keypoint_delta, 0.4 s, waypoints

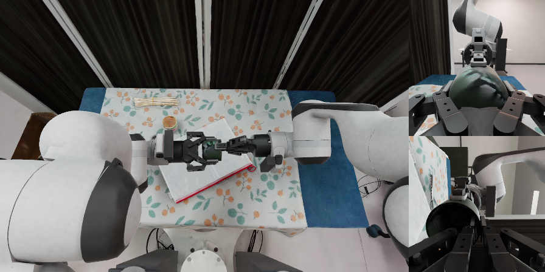R 46 668 250, -100 1 -3, -1 -100 0, 6. L 26 698 249, 100 1 4, 4 -1 -100, 67. Camera 864, -1 92 40, 100 1 0

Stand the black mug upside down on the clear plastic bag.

R500500500499534499499462499 L503500499499501538503499457
